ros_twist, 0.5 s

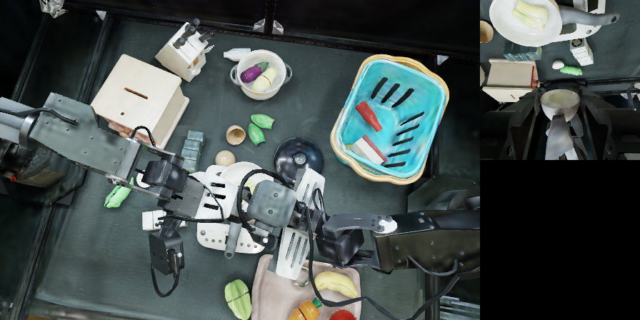R -63 -26 201, 14 68 -72, -98 19 -1, 38. L -63 -17 213, -12 -70 -70, -11 -69 71, 37. Camera -116 -11 714, 26 4 -96, 15 -99 0

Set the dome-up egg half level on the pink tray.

right_twist: {linear: {x: 0.001, y: 0.002, z: 0.000}, angular: {x: 0.00, y: 0.00, z: 0.00}}
right_gripper: {position: 0.030}
left_twist: {linear: {x: 0.000, y: 0.000, z: 0.000}, angular: {x: 0.00, y: 0.00, z: 0.00}}
left_gripper: {position: 0.054}
